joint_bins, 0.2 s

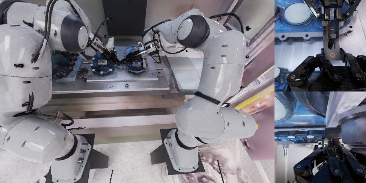R joints -7 47 24 -96 67 127 -134, 643 25 81, 0 91 -42, -100 0 0, 14. L joints -23 39 16 -99 -65 124 -58, 644 68 59, 0 -64 -77, -100 0 0, 41. Camera -112 -10 683, 58 -8 -81, -8 -100 5

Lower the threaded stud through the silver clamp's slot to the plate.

128 128 128 128 128 128 127 0 128 128 128 128 128 128 128 3
